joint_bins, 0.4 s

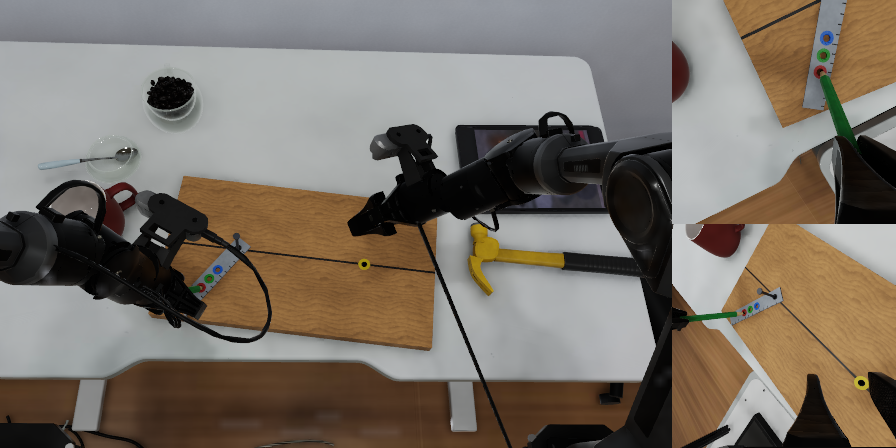R joints 16 122 -54 66 42 -72, 325 -84 134, 1 64 -76, 50 -66 -56, 44. L joints -30 102 -31 4 15 -7, 223 176 130, 11 -6 -99, -49 -87 0, 8. Camera -10 -8 844, 42 -4 -91, -1 -100 4

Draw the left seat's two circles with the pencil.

128 128 128 128 128 128 115 103 136 116 129 136 126 0
